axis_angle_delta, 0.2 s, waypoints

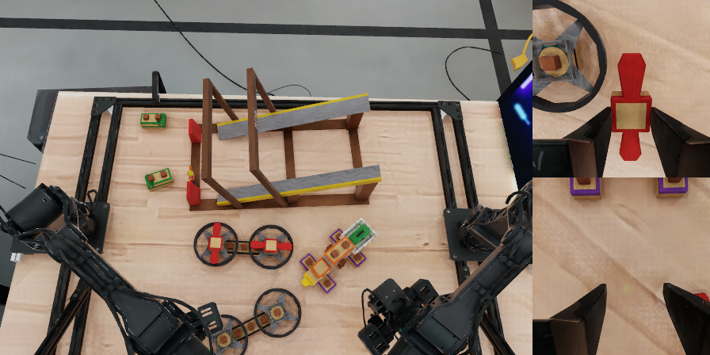R -177 -229 61, 28 21 -94, 62 -79 1, 45. L -233 193 76, 0 0 -100, -39 92 0, 30. Camera -289 24 1029, 40 0 -92, 2 -100 1

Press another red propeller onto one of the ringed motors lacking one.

right position: -0.1 -3.5 -0.4; rotation: -0.43 0.59 0.69 2.7
left position: 1.0 -3.0 0.5; rotation: -0.04 0.06 1.00 1.4; gripper: 1.2
